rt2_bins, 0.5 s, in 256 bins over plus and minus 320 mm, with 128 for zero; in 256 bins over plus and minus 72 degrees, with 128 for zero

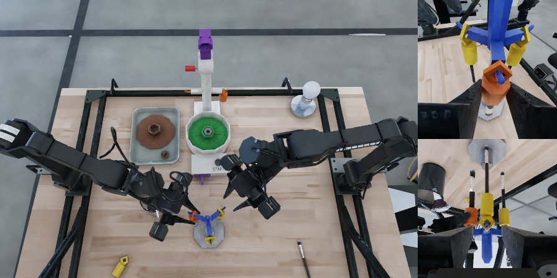R -114 -50 238, -45 59 -67, -80 -61 0, 37. L -144 53 186, -34 -80 -50, -92 39 -1, 27. Camera -294 4 1020, 42 1 -91, 0 -100 -1

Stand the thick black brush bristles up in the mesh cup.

0 128 128 128 128 128 128 133 130 133 131 150 119 128 255
